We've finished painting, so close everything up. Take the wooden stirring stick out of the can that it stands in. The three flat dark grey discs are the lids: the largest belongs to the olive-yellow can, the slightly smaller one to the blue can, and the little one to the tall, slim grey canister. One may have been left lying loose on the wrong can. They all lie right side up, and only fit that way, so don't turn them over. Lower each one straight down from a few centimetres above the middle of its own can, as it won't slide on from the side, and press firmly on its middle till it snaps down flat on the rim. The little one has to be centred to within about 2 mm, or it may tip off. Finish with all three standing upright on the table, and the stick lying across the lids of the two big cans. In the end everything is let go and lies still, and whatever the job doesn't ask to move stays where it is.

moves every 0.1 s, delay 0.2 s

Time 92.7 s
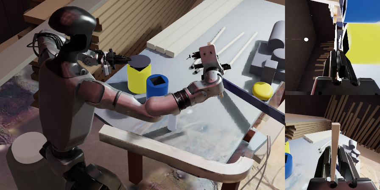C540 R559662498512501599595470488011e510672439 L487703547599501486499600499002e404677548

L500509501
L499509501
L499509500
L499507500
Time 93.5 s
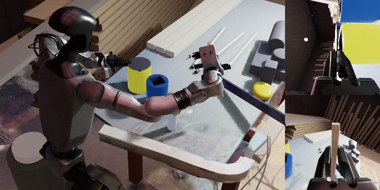C540 R559662498512501599595470488011e510672439 L487706547599501486499600499002e405679548

L499504500
L499504500
L499504500
L499504500
L499504500
L499504500
L499504500
L499504500
L499504500
L499503499500500502514
L499503499500500502510
L499504499500500502507
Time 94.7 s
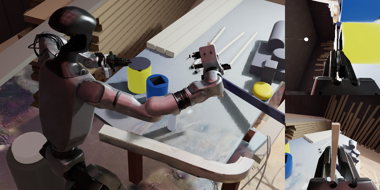C540 R559662498512501599595470488011e510672439 L487706547599500486500600499003e406679548

L500506499
L500506499
L499506499
L494506500
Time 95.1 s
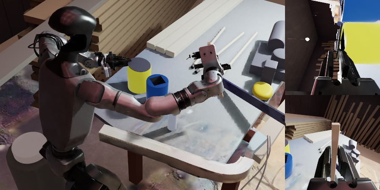C540 R559662498512501599595470488011e510672439 L487705547599499486501600500010e405679548

L488505501
L483504501
L484499500500501506500
L487492499501502508500
L491489498501502508500
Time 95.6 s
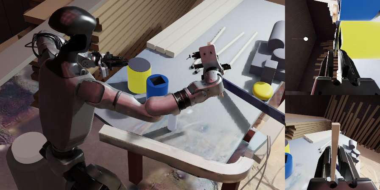C540 R559662498512501599595470488011e510672439 L483707548599503487497600500010e403677547

L496487497501502510500
L501484498501502512500
L503483498501502513500
L505485497501502515500
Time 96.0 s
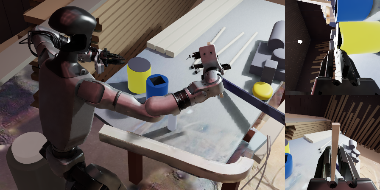C540 R559662498512501599595470488011e510672439 L480703548597518485483598505010e399671546

L507486497501502518500
L506489498501502512500
L507492498501502513500
L510494498502502516500
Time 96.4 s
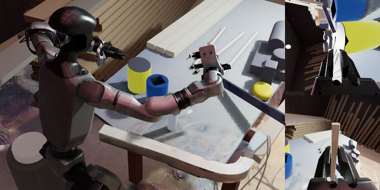C540 R559662498512501599595470488011e510672439 L481699548592534483467594508010e398667545

L515492498503502519500
L516495499502501520500
L510497501501500513500
L510498502501499512500
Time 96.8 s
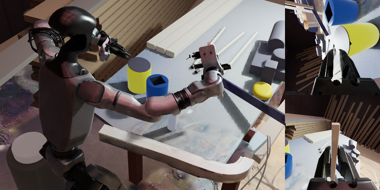C540 R559662498512501599595470488011e510672439 L486697546580556481445583515010e404666547

L512498502502500514500
L513496501502500511500
L512497503502499512500e524503504
L512497502503500514500e528502503
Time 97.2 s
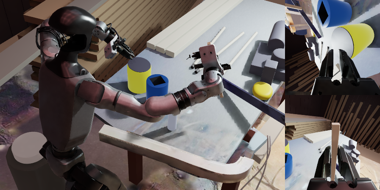C540 R559662498512501599595470488011e510672439 L490698545571568481434573518010e411666549

L514494500502500511500
L513493503502499512500
L513495502502500514500
L512496501502500511500
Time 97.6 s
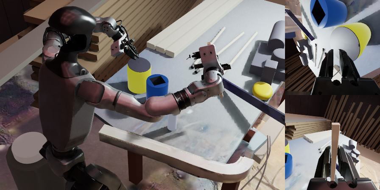C540 R559662498512501599595470488011e510672439 L494698545556581484422558521010e421666549

L505497504501499506500
L501496503
L502501500
L502507498
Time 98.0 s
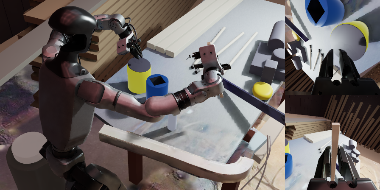C540 R559662498512501599595470488011e510672439 L497699546547587486416549523010e427665548

L502511498
L502512499
L502512500
L502511500
